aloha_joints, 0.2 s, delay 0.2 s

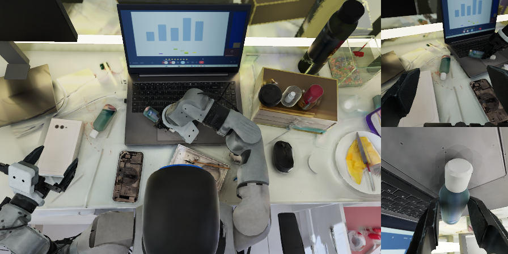R joints -88 -19 57 24 -85 -74 22, 312 59 33, 24 34 -91, -81 58 0, 31. L joints 14 45 94 -44 -37 80 -80, 164 285 183, 90 -35 -25, -36 -93 1, 82. Camera -8 10 839, 35 -4 -94, -2 -100 4
[0.246, 0.792, 1.641, -0.761, -0.638, 1.397, -1.389, 1.00, -1.540, -0.323, 0.990, 0.411, -1.475, -1.286, 0.384, 0.38]

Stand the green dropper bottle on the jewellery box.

[0.246, 0.792, 1.641, -0.761, -0.638, 1.397, -1.389, 1.00, -1.554, -0.352, 0.961, 0.392, -1.408, -1.322, 0.436, 0.22]
